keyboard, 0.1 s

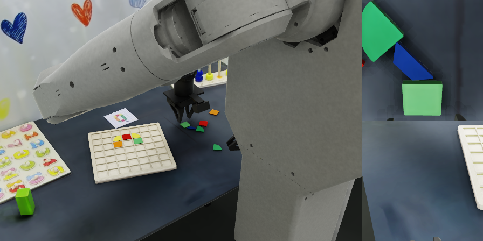R 125 660 823, -91 33 -25, -26 1 97, 10. L 6 747 1068, 0 100 1, -83 1 -55, 35. Camera 779, 0 58 81, 100 0 0

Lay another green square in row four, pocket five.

L> d1 f3
